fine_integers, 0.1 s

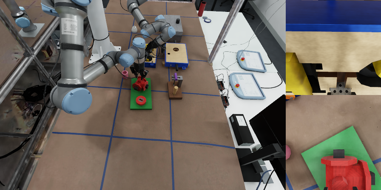R 355 -381 130, 1 0 -100, 92 -39 1, 42. L 374 -19 79, -69 4 -72, -5 -100 0, 34. Camera 421 -1147 986, -3 58 -82, 100 6 1
35460,-38057,12963,26203,17278,117,4225,37374,-1858,7911,-28919,733,11677,3398

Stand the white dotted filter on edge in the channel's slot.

35456,-38061,12956,26203,17282,120,4217,37274,-1854,7615,-28900,752,11687,4957
